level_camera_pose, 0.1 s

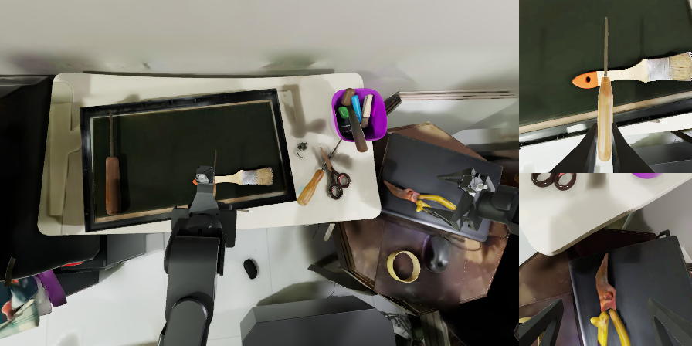R 469 586 74, -45 83 33, 48 -8 87, 79. L -44 529 38, 2 88 48, 100 0 -5, 12. Camera 768, 9 98 19, 100 -10 0
R617647268455583533548492587079 L489632260502588548600500495012

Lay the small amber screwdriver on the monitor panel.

R594645267451580534553496585088 L472635265497589546600500506005
